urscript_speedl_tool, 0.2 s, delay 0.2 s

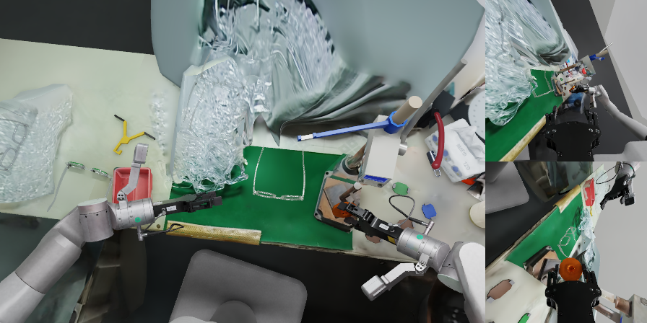R 254 869 126, -68 56 48, -42 -83 37, 59. L -68 819 155, 96 17 22, 24 -91 -35, 70. Camera 1003, 0 96 29, 100 0 0

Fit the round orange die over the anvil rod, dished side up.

speedl(in_tool([0.057, 0.131, 0.105, -0.07, 0.00, -1.08]), a=5) # right
rq_move(79) # right
speedl(in_tool([-0.030, 0.002, 0.083, -0.17, 0.00, -0.17]), a=5) # left
rq_move(0) # left
